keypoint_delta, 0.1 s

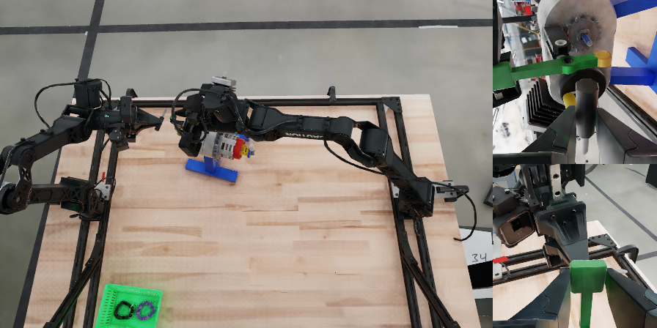R -203 810 463, -91 33 27, 28 0 96, 22. L -271 865 485, 97 24 7, -24 97 8, 11. Camera 1053, -2 92 38, 100 3 0

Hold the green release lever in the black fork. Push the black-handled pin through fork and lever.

R504500499502501510496501489 L500500500503490499497511501
